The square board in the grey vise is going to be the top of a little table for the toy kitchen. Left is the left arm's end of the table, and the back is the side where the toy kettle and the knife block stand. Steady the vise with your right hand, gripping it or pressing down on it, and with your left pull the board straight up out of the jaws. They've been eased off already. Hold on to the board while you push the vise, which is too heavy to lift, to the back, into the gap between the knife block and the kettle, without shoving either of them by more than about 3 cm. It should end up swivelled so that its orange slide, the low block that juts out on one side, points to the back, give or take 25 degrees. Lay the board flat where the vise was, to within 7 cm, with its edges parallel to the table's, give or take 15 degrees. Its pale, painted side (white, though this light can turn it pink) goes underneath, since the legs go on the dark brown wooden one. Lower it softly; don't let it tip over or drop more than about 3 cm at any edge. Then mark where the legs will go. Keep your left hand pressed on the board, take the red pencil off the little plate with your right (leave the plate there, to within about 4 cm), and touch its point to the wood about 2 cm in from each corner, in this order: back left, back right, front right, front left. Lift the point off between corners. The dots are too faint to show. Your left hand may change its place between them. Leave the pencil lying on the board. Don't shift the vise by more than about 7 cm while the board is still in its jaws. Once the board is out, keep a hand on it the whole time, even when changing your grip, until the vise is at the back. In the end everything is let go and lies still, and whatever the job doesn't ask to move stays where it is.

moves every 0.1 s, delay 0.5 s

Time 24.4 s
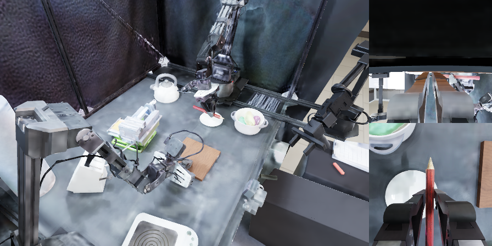C541 R528651428513594468452478415009 L508660378561540568426499567000

R473484468490480533491 L494516492496501504500
R475484468491480533491 L494516492496501504500
R476485469492481533491 L495515492497501503500
R477486470493482532491 L494516492496500504500
R479488470494483533491 L495515492496500503500
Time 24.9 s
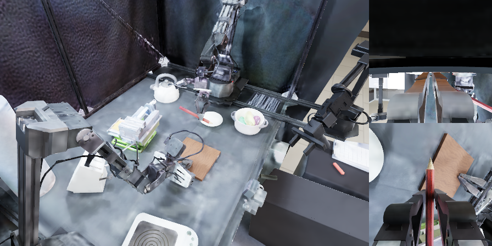C541 R514643413484581444503444417009 L508660378561540568426499567000

R479489471495484533491 L495515492496500503500
R480489471495486532491 L494515492496500504500
R481489471496486531491 L494515492496501504500
R480489471496487532491 L494516492496501504500
R480490472495487532491 L494516492496500504500
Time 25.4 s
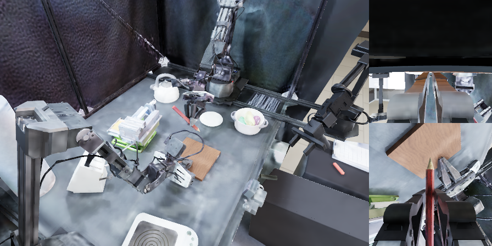C541 R504639401467562429554451432009 L508660378561540568426499567000

R479496471495491524491 L494515492496500503500
R479501470496495517491 L494516492496500503500
R481503473497498509491 L495515492497501503500
R484503477497499505491 L494515492497501504500
R489498485497500503491 L494516492496500504500
